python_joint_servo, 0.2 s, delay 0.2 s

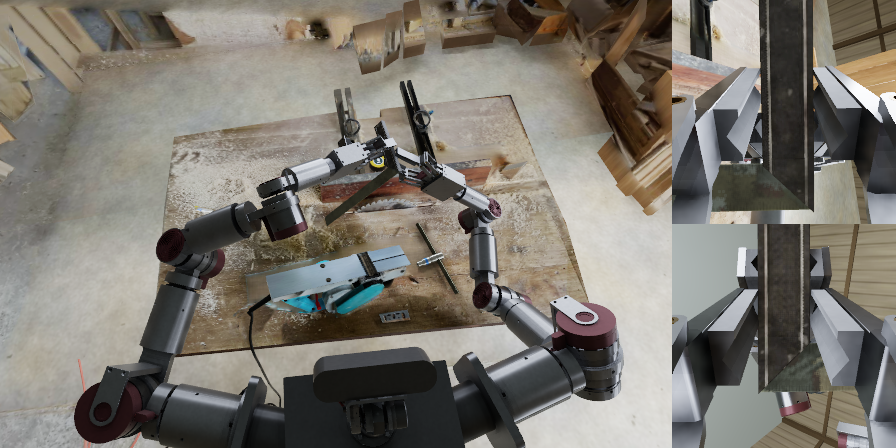R joints 140 -88 -48 -45 98 92 3, 518 -144 426, 17 82 55, 6 55 -84, 30. L joints -13 92 -23 -64 -57 57 -104, 539 -121 443, 54 -72 -43, -7 -55 83, 30. Camera -88 44 1210, 49 -3 -87, -10 -99 -2
right.servo_j([2.441, -1.540, -0.843, -0.793, 1.704, 1.603, 0.056])
right.gripper.move(0.030)
left.servo_j([-0.235, 1.613, -0.404, -1.120, -1.002, 0.992, -1.823])
left.gripper.move(0.030)

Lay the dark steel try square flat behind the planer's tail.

right.servo_j([2.441, -1.540, -0.844, -0.793, 1.705, 1.603, 0.055])
right.gripper.move(0.051)
left.servo_j([-0.234, 1.613, -0.405, -1.120, -1.002, 0.994, -1.822])
left.gripper.move(0.000)
